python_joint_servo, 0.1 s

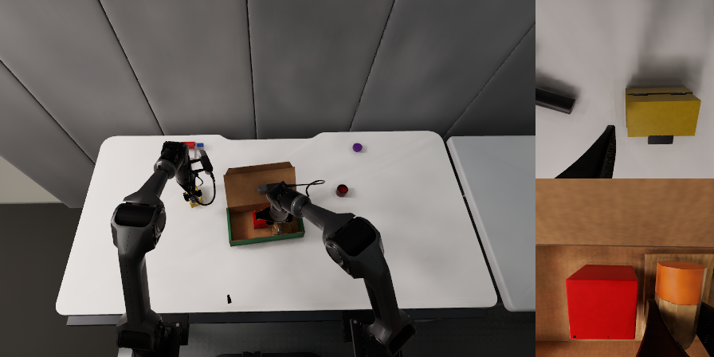R joints 37 127 -86 -5 51 33, 351 -36 38, 12 1 -99, 13 -99 1, 32. L joints -5 126 -101 1 63 58, 448 255 68, 0 0 -100, -90 -43 0, 90. Camera -46 5 1025, 49 -1 -87, 0 -100 1
right.servo_j([0.651, 2.219, -1.509, -0.092, 0.886, 0.574])
right.gripper.move(0.032)
left.servo_j([-0.096, 2.201, -1.756, 0.016, 1.108, 1.018])
left.gripper.move(0.090)

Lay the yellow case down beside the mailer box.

right.servo_j([0.644, 2.227, -1.496, -0.090, 0.853, 0.580])
right.gripper.move(0.019)
